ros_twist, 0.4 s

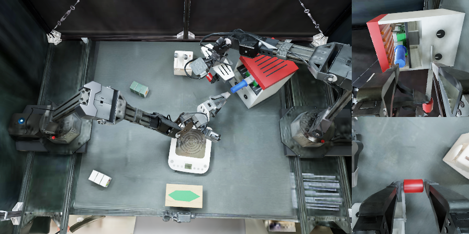R 191 -91 107, -13 21 -97, 85 53 1, 36. L 101 -146 120, 54 -84 -1, 1 2 -100, 52. Camera -250 27 990, 30 1 -95, 2 -100 0

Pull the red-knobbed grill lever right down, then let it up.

right_twist: {linear: {x: -0.002, y: 0.004, z: -0.013}, angular: {x: 0.03, y: 0.01, z: 0.00}}
right_gripper: {position: 0.024}
left_twist: {linear: {x: 0.000, y: 0.000, z: 0.000}, angular: {x: 0.00, y: 0.00, z: 0.00}}
left_gripper: {position: 0.053}
